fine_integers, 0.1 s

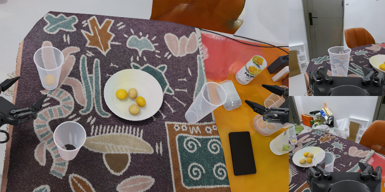R 489 -321 231, 71 50 -50, 57 -82 1, 88. L 557 279 126, 78 -58 -23, -60 -80 0, 89. Camera 153 212 865, 44 -28 -85, -12 -96 25
48854,-32128,23071,-23692,-7533,-13782,8806,55702,27883,12566,20836,-6906,16478,8882

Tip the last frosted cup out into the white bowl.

48853,-32127,23070,-23689,-7549,-13775,8940,57041,28134,11019,20651,-7318,16292,8940
